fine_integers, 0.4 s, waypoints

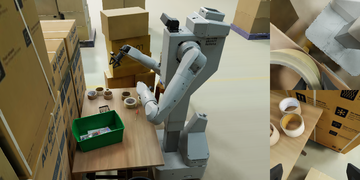R 526 -485 221, 70 31 -65, 41 -91 0, 79. L 225 -114 42, -33 -25 -91, -63 77 1, 19. Camera 502 1334 1161, -9 -82 -56, -99 11 0
52555,-48525,22060,-26427,-5629,-12213,7878,22544,-11445,4158,9231,-25686,1816,1946

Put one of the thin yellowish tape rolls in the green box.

52562,-48514,22064,-26423,-5624,-12214,8018,22765,-11710,10738,9247,-25731,2070,0
